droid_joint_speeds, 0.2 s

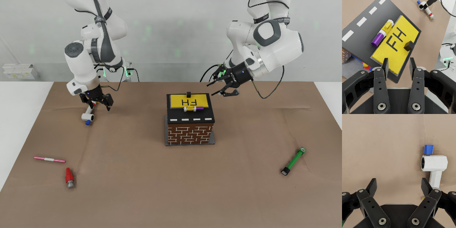R joints 23 -15 -22 -149 -6 136 17, 427 -384 84, 3 2 -100, -16 -99 -2, 84. L joints -29 -15 11 -132 -54 120 62, 463 136 261, 1 -76 -65, -75 -44 50, 40. Camera 1058 -40 876, -60 1 -80, 0 100 1

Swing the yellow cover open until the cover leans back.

[0.00, 0.00, 0.00, 0.00, 0.00, 0.00, 0.00, 0.04, -0.20, 0.03, 0.23, -0.17, -0.57, -0.03, 1.82, 0.54]
